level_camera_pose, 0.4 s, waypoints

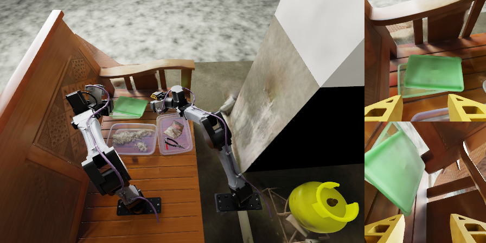R -160 842 681, -91 25 34, -4 -86 51, 39. L -357 710 567, 11 51 85, 99 -1 -13, 37. Camera 971, 0 84 54, 100 0 0
R460711420409525534496414551039 L411677392511551585599499487037

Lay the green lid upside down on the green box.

R460710420409524534496414550040 L411677392511551585599499487038
